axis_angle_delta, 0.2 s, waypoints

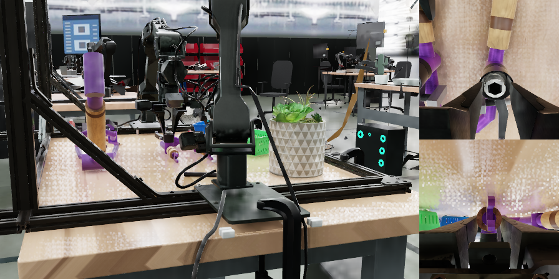R 76 -42 22, -6 85 -52, -100 -7 0, 26. L -17 21 76, 0 7 -100, -100 -5 0, 24. Camera -283 -1223 269, 30 94 -17, 95 -30 0

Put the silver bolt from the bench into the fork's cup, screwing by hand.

right rotation: -0.17 0.12 0.98 0.1; gripper: 0.0
left position: 0.0 0.0 0.0; rotation: -0.20 -0.08 0.98 0.2; gripper: 1.9
